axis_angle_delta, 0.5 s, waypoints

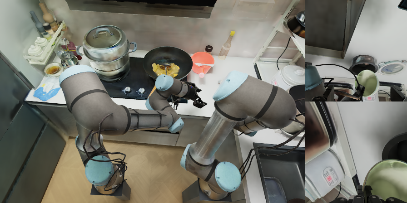R 492 -514 145, 49 -68 -54, 23 71 -67, 5. L 405 -216 221, 19 -76 -62, 97 24 0, 87. Camera -162 49 1031, 55 1 -84, 4 -100 1

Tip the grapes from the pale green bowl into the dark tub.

right position: 2.8 -1.3 0.3; rotation: 0.65 0.76 -0.02 29.3; gripper: 0.0
left position: 0.0 0.0 0.0; rotation: 0.11 0.40 0.91 0.5; gripper: 8.7
